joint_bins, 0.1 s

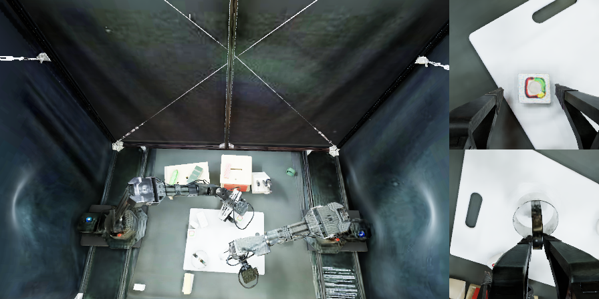R joints 15 17 0 0 73 -99, -111 -51 107, 0 -2 -100, -41 91 -2, 11. L joints 17 29 6 -51 37 85, 54 -70 33, -35 -53 -77, -84 54 1, 59. Camera -210 16 1240, 46 -1 -89, 2 -100 2

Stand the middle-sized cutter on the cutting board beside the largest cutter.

129 138 116 128 130 129 0 128 128 128 128 128 128 246
